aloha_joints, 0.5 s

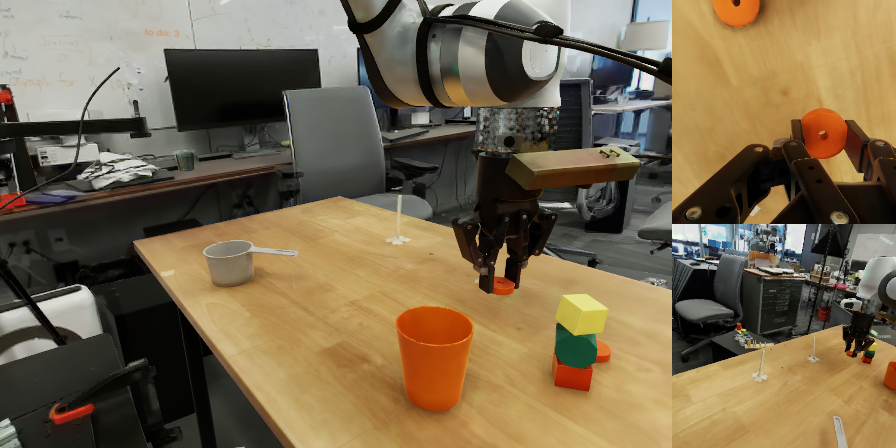R joints -29 36 28 -106 -22 135 -65, 633 -37 68, -3 2 -100, -96 27 3, 36. Camera 194 -352 313, 50 81 -30, 84 -54 -5
[-0.510, 0.629, 0.482, -1.847, -0.377, 2.353, -1.132, 0.41]

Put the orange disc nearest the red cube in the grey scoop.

[-0.482, 0.475, 0.519, -2.051, -0.357, 2.433, -1.019, 0.01]
